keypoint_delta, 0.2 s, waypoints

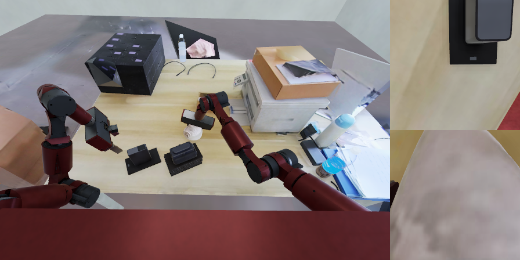R -5 687 576, -14 92 37, 96 22 -20, 71. L -340 562 387, 23 97 10, 42 0 -91, 92. Base. Head 0 52. Camera 731, 0 78 63, 100 0 0

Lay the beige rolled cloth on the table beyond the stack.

R500503501479494506519504496 L500500500502500496498500504 B500500500 E500500
